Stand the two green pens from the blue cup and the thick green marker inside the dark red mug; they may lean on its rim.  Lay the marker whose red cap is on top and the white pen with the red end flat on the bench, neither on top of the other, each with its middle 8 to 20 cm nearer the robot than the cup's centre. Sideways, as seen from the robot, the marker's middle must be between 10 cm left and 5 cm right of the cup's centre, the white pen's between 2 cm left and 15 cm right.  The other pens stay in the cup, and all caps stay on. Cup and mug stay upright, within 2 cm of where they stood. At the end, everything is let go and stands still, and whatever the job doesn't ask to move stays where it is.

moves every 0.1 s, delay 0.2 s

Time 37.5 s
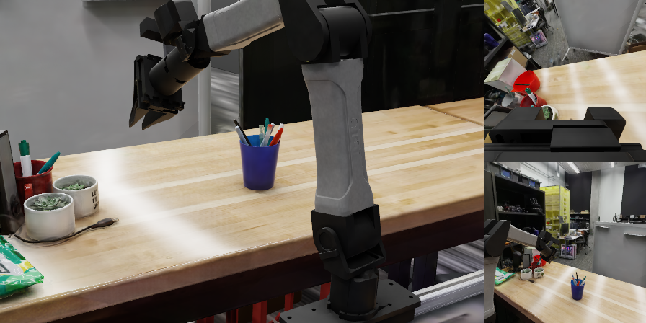C520 R455587530441556558580530553024

R538484513504493502500
R532486509504495501500
R534487509503495500505
R535489506503494500505
R539490507502493500500
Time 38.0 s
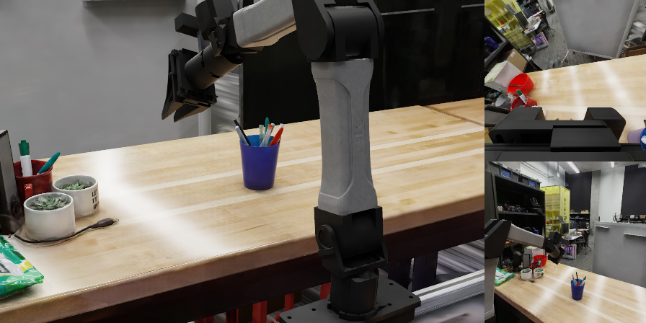C520 R467586538439553558578529555025

R533489505502495500500
R534490506502495499500
R534490507502494499500
R538489510502493499500
R531488510502495500500
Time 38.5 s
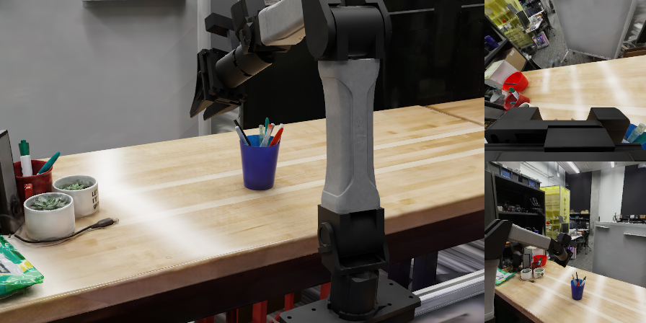C520 R482586543436554555575529560029

R531491513502495500500
R531498512500494499500
R536503513499493499500
R531502510499495499500
R533502510499495499500
